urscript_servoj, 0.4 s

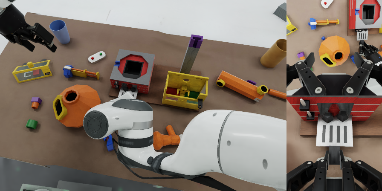R joints 27 29 33 -106 -61 131 99, 434 137 41, 52 -1 -85, 0 -100 0, 25. L joints -1 -21 2 -120 -14 105 10, 478 391 299, 12 -23 -97, -6 -97 23, 88. Camera 140 4 763, 45 8 -89, 19 -98 1
servoj([0.4789, 0.4987, 0.5784, -1.8528, -1.0709, 2.2914, 1.7254]) # right
rq_move(183) # right
servoj([-0.0193, -0.3621, 0.0319, -2.0974, -0.2433, 1.8385, 0.1707]) # left
rq_move(0) # left

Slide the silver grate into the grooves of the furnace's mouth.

servoj([0.4713, 0.5014, 0.5792, -1.8505, -1.0726, 2.2987, 1.7220]) # right
rq_move(255) # right
